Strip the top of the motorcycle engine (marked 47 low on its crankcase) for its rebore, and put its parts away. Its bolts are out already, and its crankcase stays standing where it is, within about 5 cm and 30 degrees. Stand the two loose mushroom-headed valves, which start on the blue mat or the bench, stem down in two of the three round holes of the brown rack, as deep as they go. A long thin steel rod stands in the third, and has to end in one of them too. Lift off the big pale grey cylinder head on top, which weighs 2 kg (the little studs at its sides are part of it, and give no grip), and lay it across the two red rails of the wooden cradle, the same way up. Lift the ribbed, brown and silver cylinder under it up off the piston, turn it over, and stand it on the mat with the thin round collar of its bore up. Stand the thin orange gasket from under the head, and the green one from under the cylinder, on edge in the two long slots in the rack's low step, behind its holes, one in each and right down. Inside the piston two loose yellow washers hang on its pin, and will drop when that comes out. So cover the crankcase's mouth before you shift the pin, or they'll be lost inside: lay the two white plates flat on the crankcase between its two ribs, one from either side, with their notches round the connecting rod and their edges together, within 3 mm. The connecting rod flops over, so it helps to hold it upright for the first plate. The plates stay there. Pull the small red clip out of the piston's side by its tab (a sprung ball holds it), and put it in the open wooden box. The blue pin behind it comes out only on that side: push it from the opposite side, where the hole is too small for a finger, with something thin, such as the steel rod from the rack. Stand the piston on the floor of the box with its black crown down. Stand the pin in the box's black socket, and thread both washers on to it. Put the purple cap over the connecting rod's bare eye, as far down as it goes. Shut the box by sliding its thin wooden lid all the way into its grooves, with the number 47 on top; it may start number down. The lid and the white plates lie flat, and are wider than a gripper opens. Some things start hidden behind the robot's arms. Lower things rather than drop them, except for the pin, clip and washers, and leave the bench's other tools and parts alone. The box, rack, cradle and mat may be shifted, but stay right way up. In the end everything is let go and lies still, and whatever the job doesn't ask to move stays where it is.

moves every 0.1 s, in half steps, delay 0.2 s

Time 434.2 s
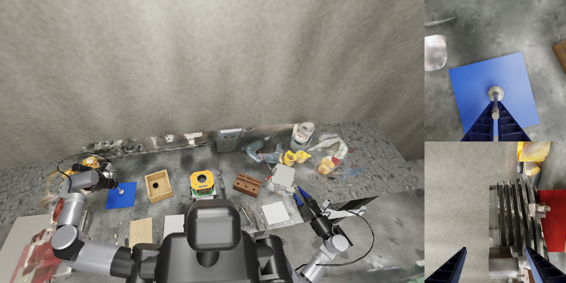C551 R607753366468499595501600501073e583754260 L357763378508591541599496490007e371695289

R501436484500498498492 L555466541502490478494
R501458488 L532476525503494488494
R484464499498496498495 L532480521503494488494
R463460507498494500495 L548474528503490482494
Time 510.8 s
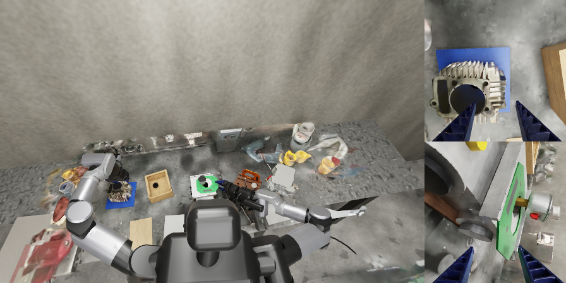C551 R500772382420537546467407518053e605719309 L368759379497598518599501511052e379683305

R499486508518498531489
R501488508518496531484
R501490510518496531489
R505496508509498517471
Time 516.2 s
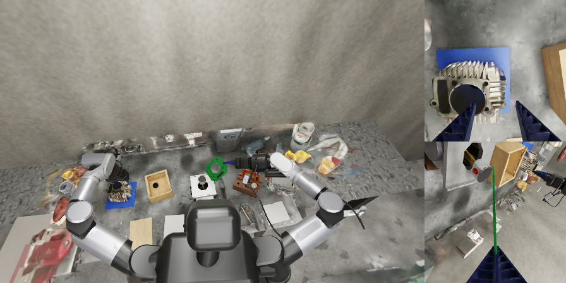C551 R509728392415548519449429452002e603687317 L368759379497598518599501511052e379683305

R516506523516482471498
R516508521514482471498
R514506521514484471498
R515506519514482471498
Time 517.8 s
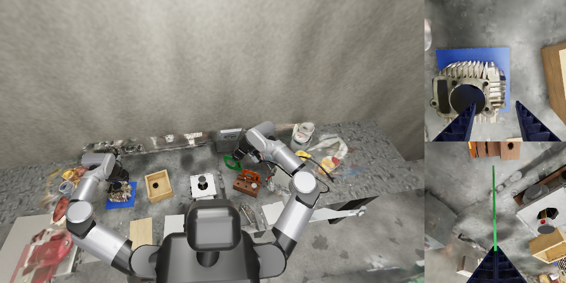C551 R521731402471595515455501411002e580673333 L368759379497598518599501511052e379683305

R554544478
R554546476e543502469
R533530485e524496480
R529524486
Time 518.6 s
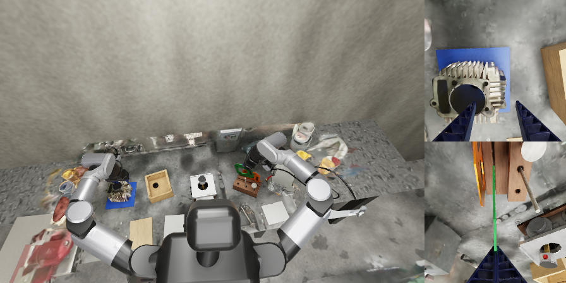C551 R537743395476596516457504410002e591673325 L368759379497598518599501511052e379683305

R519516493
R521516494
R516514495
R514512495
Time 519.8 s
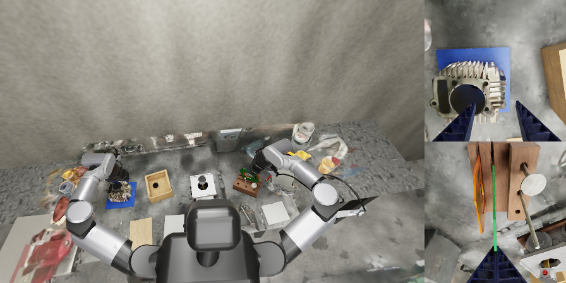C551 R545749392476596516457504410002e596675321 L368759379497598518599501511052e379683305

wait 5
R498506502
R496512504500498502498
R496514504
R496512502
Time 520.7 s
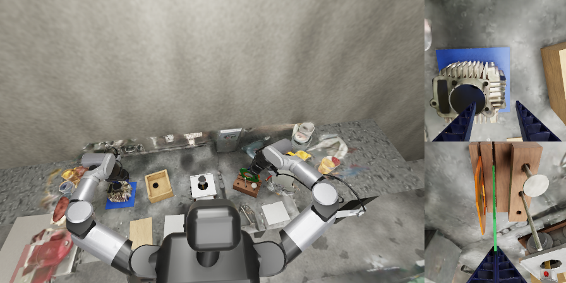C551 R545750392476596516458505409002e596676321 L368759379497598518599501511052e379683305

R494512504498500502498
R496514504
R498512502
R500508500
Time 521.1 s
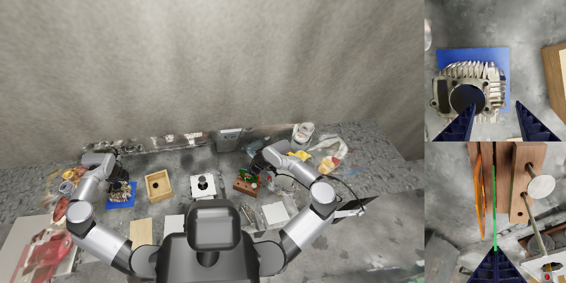C551 R544752393475596516458504409002e596677322 L368759379497598518599501511052e379683305

R500506500
R500508500
R500512500
R500514498
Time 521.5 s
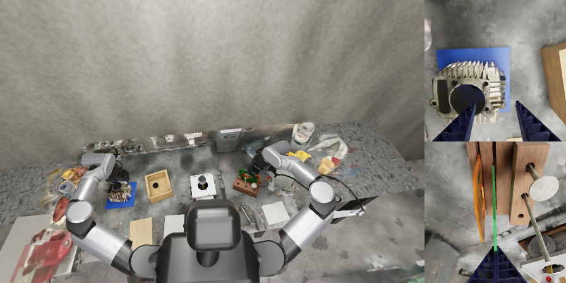C551 R544754393475595515458503409002e596678323 L368759379497598518599501511052e379683305

R500514498
R500514498
R500514500
R500514500
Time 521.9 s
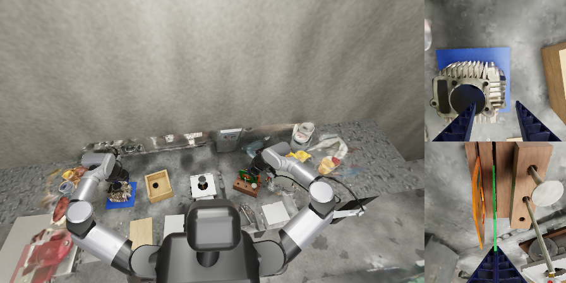C551 R544757393474595515458503409002e596678323 L368759379497598518599501511052e379683305

R500514500
R502516500
R500510498
R500500500
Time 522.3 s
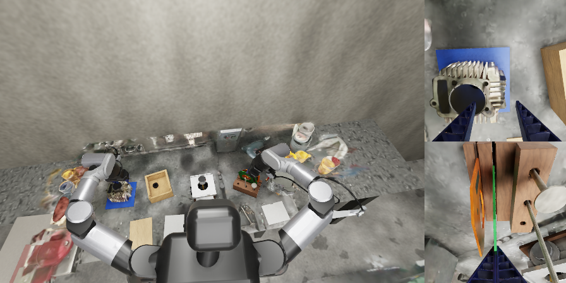C551 R544759394474595516458503409002e596679323 L368759379497598518599501511052e379683305

R500500500
R500500500
hold
hold
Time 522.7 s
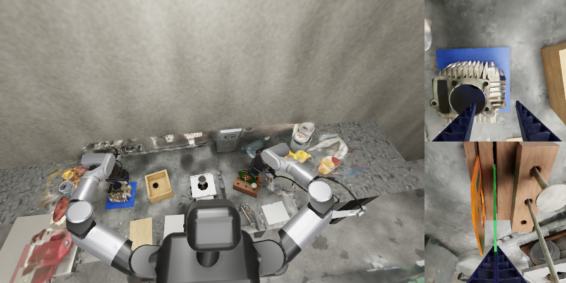C551 R544759394474595515458503409002e595679324 L368759379497598518599501511052e379683305

hold
R500498498502500500514
R500498498502500500506
R500498500500500500505
hold
R498460494
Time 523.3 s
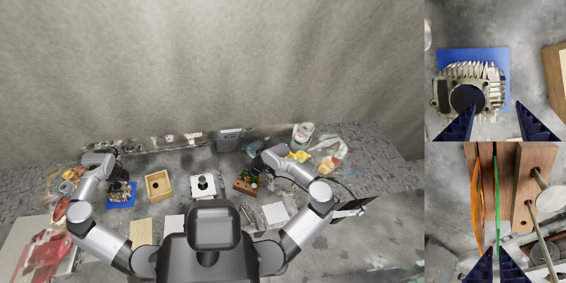C551 R544759394475595516458504409009e596679323 L368759379497598518599501511052e379683305

R499422486498504500500
R505430466496510500506
R512460445492514497506
R517480441490512495500
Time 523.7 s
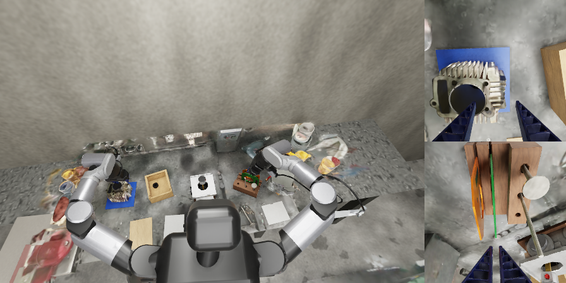C551 R544750391475596515455502411011e596676321 L368759379497598518599501511052e379683305

R507498442491514493505
R503516434489516491505
R499520434489514493500
R499526440489514493500
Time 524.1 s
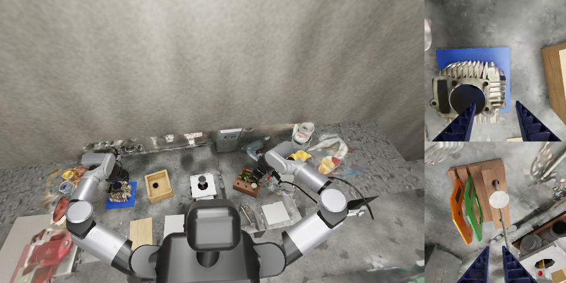C551 R547747379480597510445498417018e600673315 L368759379497598518599501511052e379683305

R495534439489514491500
R495536441489514491500
R492538443489514491508
R492542443489514491508
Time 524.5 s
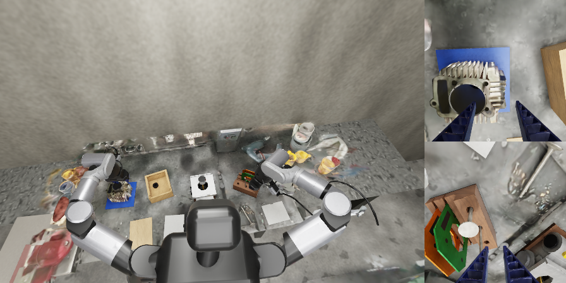C551 R546753367487599504435494424020e602672312 L368759379497598518599501511052e379683305

R492540443491512491500
R494542443491514491500
R495546441489516489500
R496544446489514491500
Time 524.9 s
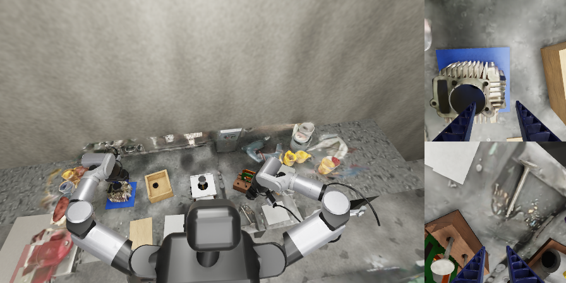C551 R545761356493600498426493433027e601673313 L368759379497598518599501511052e379683305

R498540448489514491500
R502538450491516489500
R502532456493512489500
R501522468494508494500
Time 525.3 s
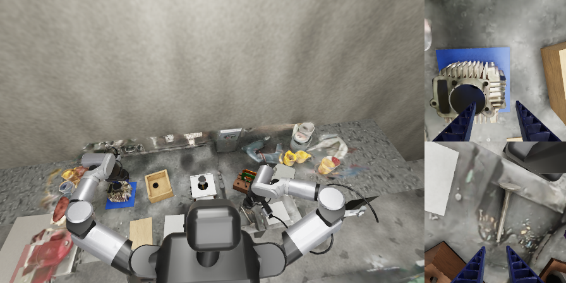C551 R545770345500600491418494443027e600674316 L368759379497598518599501511052e379683305

R502516474494508496500
R504516476494510496500
R504514478496508496500e501516508
R503512482496506496500e502518506
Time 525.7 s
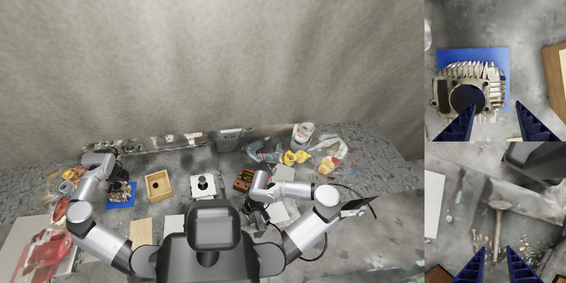C551 R545774339503599487413496450027e599675318 L368759379497598518599501511052e379683305

R501508486496504496500
R503508488498504496500
R503508488498504498500
R503510484496504498500
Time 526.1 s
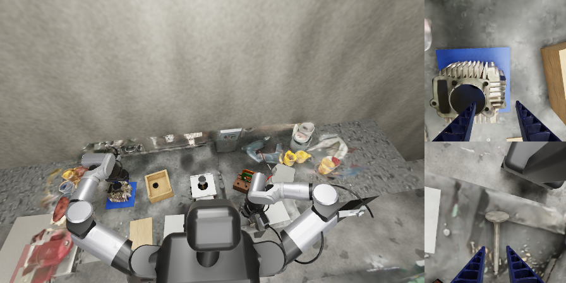C551 R546776336506599484411498454027e598677319 L368759379497598518599501511052e379683305

R501506488
R500504494
hold
hold
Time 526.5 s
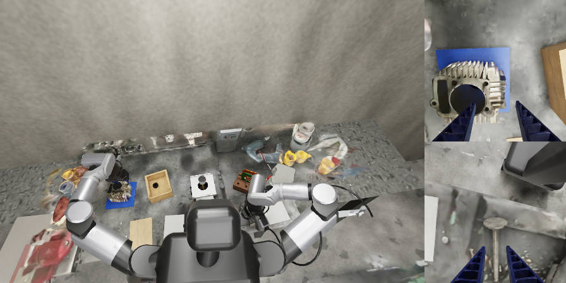C551 R546777334507598482410499456027e598677320 L368759379497598518599501511052e379683305

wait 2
R500514498498502498500
R500526498496504496500
R500518500
R500516502498500500494
R500518502500500500494
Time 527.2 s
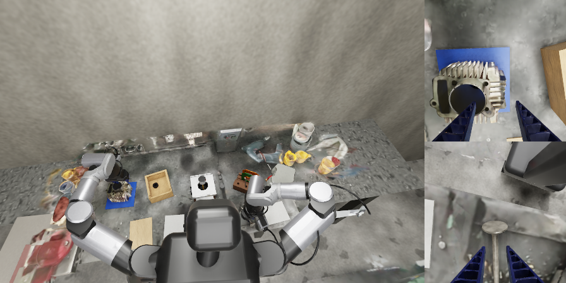C551 R546780333509598481409500457027e597679322 L368759379497598518599501511052e379683305

R502518500
R502514500
R500514500e504520502
R500514500e504522504
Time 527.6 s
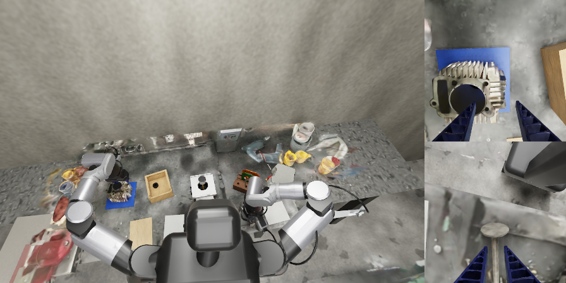C551 R546784334509598481410500457022e596681323 L368759379497598518599501511052e379683305

R498514500
R500508502
R500504502498502500477
R502502502498502500477
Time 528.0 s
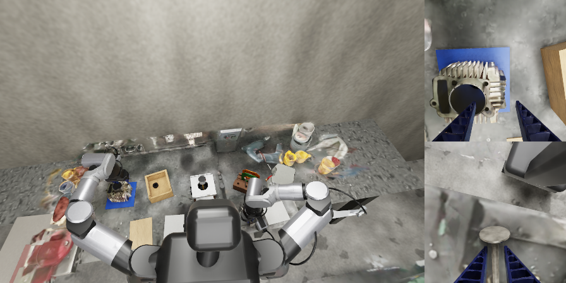C551 R546786333509598481410500457022e596683324 L368759379497598518599501511052e379683305

R500500500500500500491
R500500500500500500493
R500500500500500500493
R502500500500500500493
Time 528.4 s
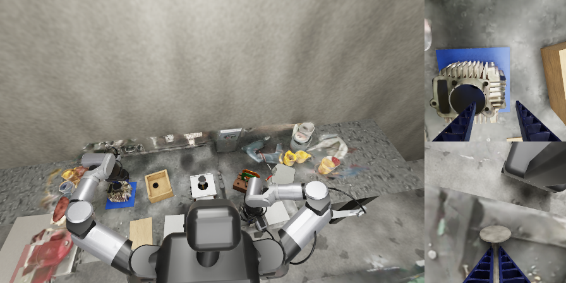C551 R546787334509598480409499458008e596683324 L368759379497598518599501511052e379683305

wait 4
R491468511502506498493
R482438521504510496493
R464448549512516497493
R457476561516524495493
R464488547512518497493
R466484549516518497493e464478521
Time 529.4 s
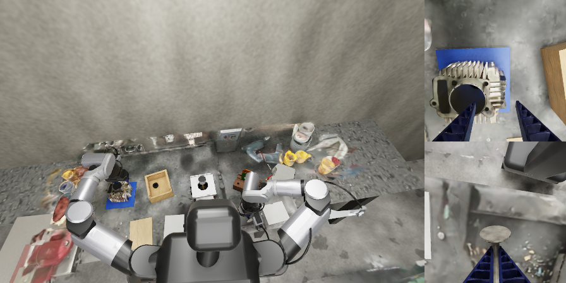C551 R542779339510598483405504468008e593680326 L368759379497598518599501511052e379683305

R461478557520524498493e460472521
R472482546516516497493
R474480544516516501493
R470474554522520504493
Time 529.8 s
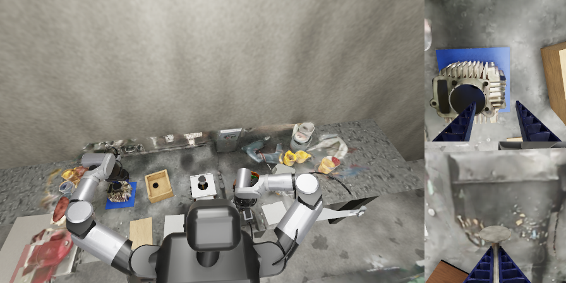C551 R535776349510599492402508484008e586677331 L368759379497598518599501511052e379683305

R472476544518514503493
R475474542518514505493
R472466554523520510493
R475472540517512507493
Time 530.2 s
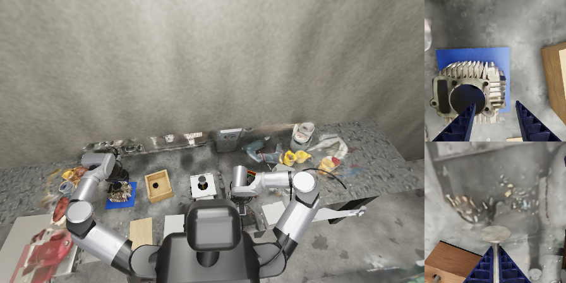C551 R531772356508600502400508496008e583675332 L368759379497598518599501511052e379683305

R477470538517512511493
R474462552523518516493
R473454556524518522493
R474454552522516526493
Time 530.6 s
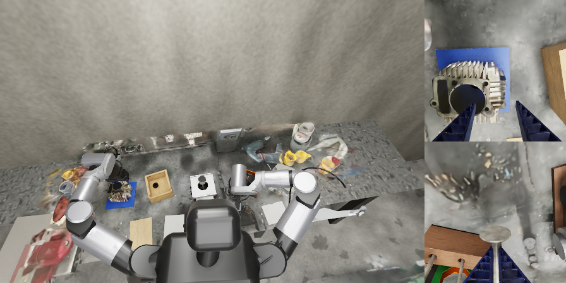C551 R526766367502599516401500511008e583673331 L368759379497598518599501511052e379683305

R476454548520516528493
R478454544518516530493
R483456541514514531493
R483458539514514531493
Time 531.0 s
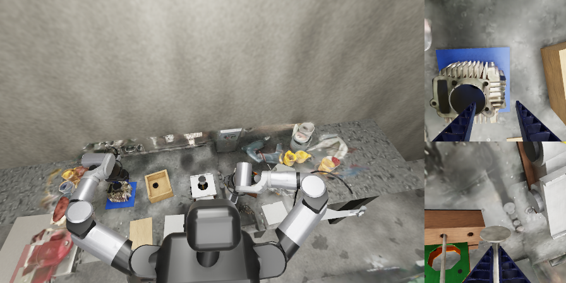C551 R522758376489595530404482521008e587672328 L368759379497598518599501511052e379683305

R487460539509514533493
R487460535507512535493
R491460535505514535493
R489462531503514534493
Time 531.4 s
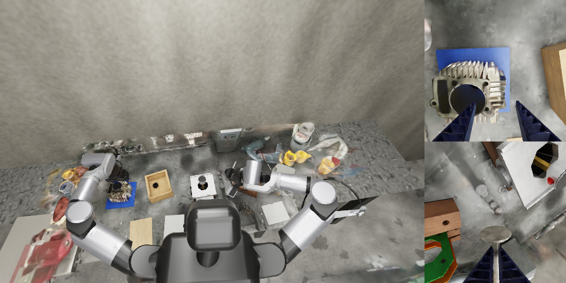C551 R518749385469586541415455529008e595673321 L368759379497598518599501511052e379683305

R492464529499514536493
R494464528497512536493
R498466528497512536493
R498468526495514536493
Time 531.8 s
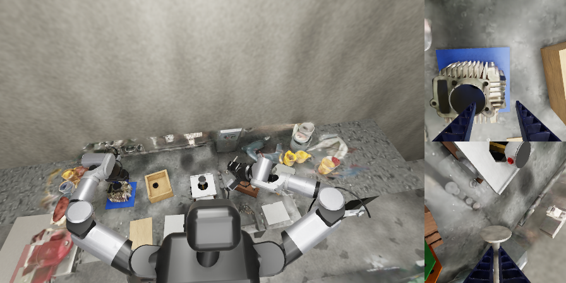C551 R516742391452575545433435536008e600675316 L368759379497598518599501511052e379683305

R500470522493514534493
R498470522493512534493
R500472520491512533493
R503474518489514533493
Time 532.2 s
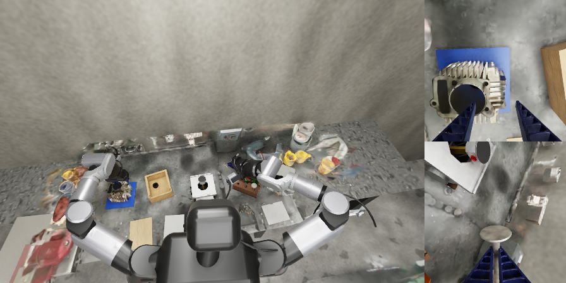C551 R516736396438563547455423545008e603677313 L368759379497598518599501511052e379683305

R503474518489514533493
R503476516489514533493
R505480514487516531493
R505482512487514531493
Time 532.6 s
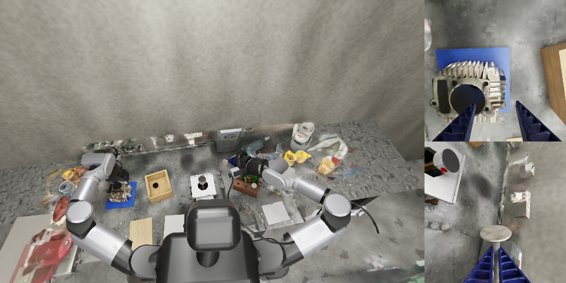C551 R516731399429551549480419555008e605679311 L368759379497598518599501511052e379683305

R503482510487514531493
R507486511485518531493
R506488506487518531493
R504492502488516529493
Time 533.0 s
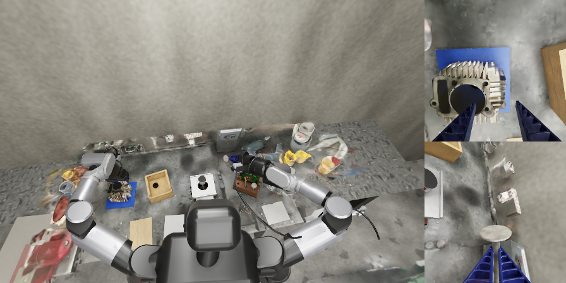C551 R517728401424539553505423564008e607682309 L368759379497598518599501511052e379683305

R504494500486518529493
R506494500488518529493
R506498496488520529493
R506500496488522529493
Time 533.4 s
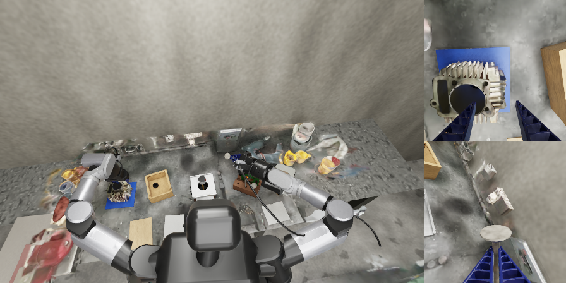C551 R518727402425529559527432568008e609685307 L368759379497598518599501511052e379683305

R505502492490522529493
R505506492490522527493
R505510488492522525493
R507508489494524526493
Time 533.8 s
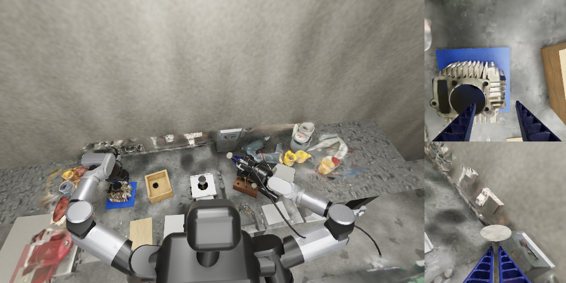C551 R521728402430519569551446567008e611690304 L368759379497598518599501511052e379683305

R505514486494526526493
R505514486494526526493e502550498
R505520482494528524493e498562500
R509518483498530524493
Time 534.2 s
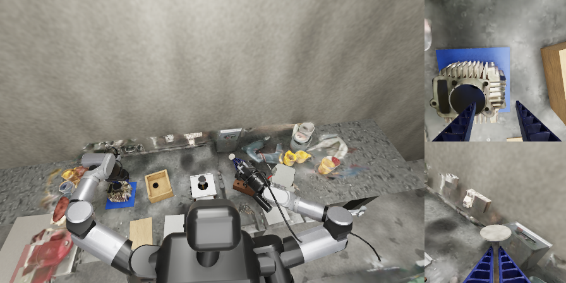C551 R523731400443510582574463556008e611697303 L368759379497598518599501511052e379683305

R506520480500528522493
R510526479500530520493
R510526479501532518493
R508528477503532516493
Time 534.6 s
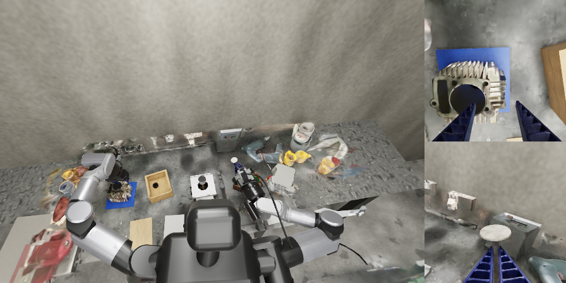C551 R526735397462503593590476537008e609712304 L368759379497598518599501511052e379683305

R508528477505532514493
R510534477503534512493
R512532479503532508493
R509528483504526506493
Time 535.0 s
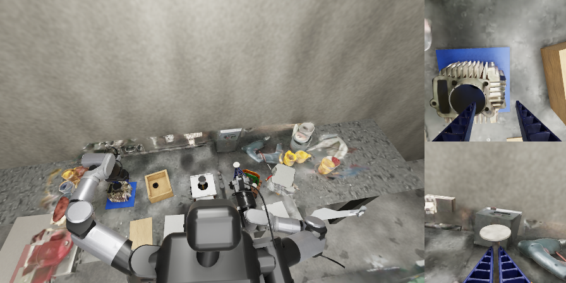C551 R529741393486497599598486513008e601732304 L368759379497598518599501511052e379683305

R507522487504522506493
R503512492502512504493
R502510494502510502493
R507508493504512502493
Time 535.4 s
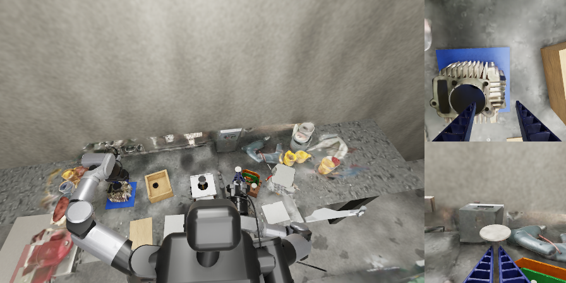C551 R531746390504495600599490495008e590746303 L368759379497598518599501511052e379683305

R503512492502512502493
R505510492502512502493
R505510492502512504493
R504510494502510504493
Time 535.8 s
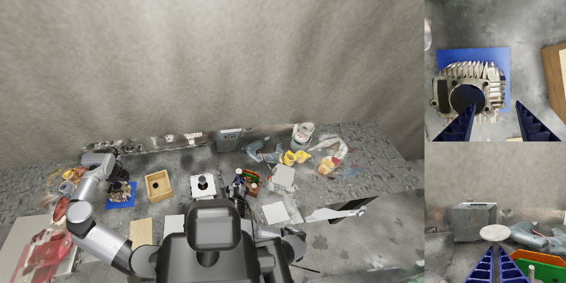C551 R532748388512494599599492488008e585750302 L368759379497598518599501511052e379683305

R502504498502506502493
Re493508491
Re497506492
hold
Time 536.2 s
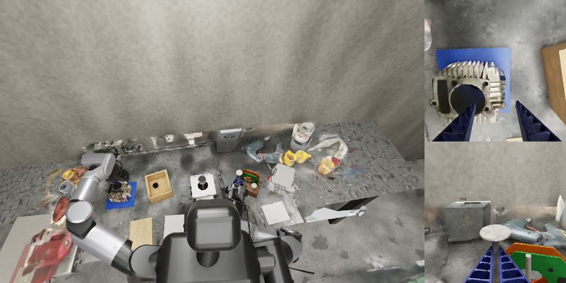C551 R533750387518493598598494481008e581753301 L368759379497598518599501511052e379683305

R500496500
R500496500
hold
hold
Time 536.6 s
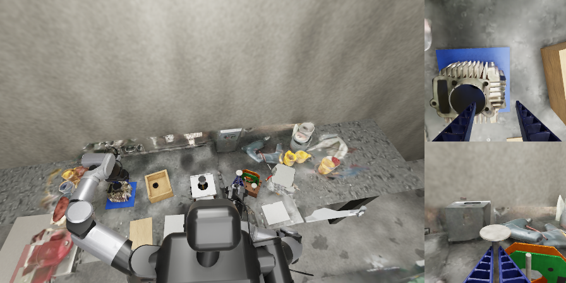C551 R533750387519493598598494481008e581754300 L368759379497598518599501511052e379683305

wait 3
R500504500
R498508498
R498510496
R496512496
R498514498e499508482
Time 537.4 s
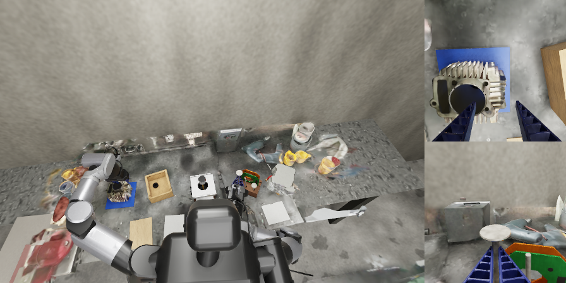C551 R533750387519492598598494480008e580754300 L368759379497598518599501511052e379683305

R498516498e500508480
R504516498
R502514500
R500514500
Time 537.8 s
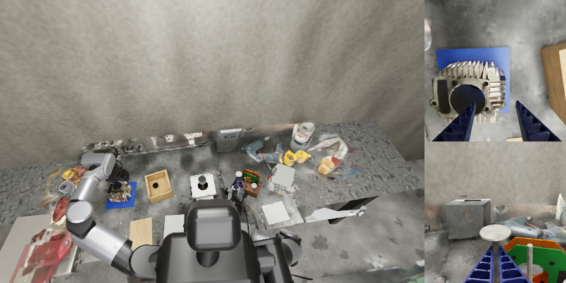C551 R532753386519493598598494481008e580755297 L368759379497598518599501511052e379683305

R500516498
R500518498494498500493
R500518500490498501493
R500510500494500502493
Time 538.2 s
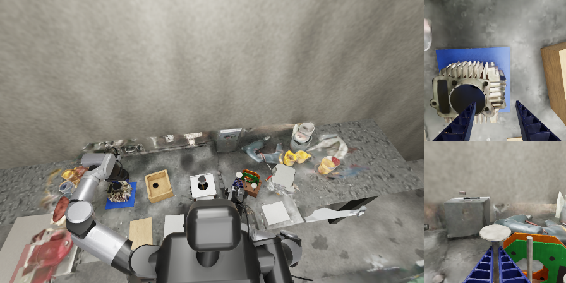C551 R533755387519493598598494481008e580756297 L368759379497598518599501511052e379683305

R500510498494500502493
R502516498492500501493
R502512498494500502493
R500512500492500501493
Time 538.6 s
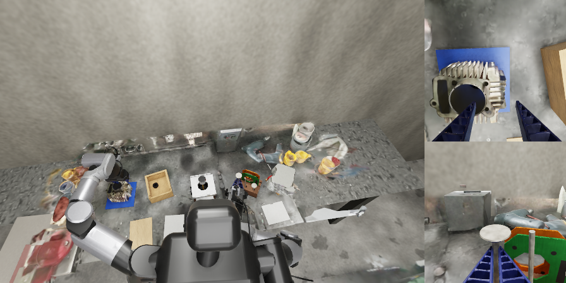C551 R533757387518497598598493482008e580756297 L368759379497598518599501511052e379683305

R502516500490500501493
R502510498
R500510498e499504488
R502516498e497506488
